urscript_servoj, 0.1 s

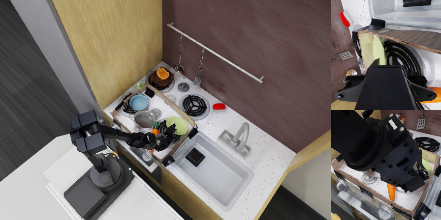R joints -25 -2 58 105 24 -33, 278 -59 113, 73 12 -67, -68 6 -73, 22. Camera -37 -301 946, 38 34 -86, 67 -75 1
servoj([-0.4441, -0.0349, 1.0149, 1.8261, 0.4118, -0.5709])
rq_move(157)

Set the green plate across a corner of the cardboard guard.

servoj([-0.4439, -0.0342, 1.0141, 1.8265, 0.4118, -0.5711])
rq_move(183)
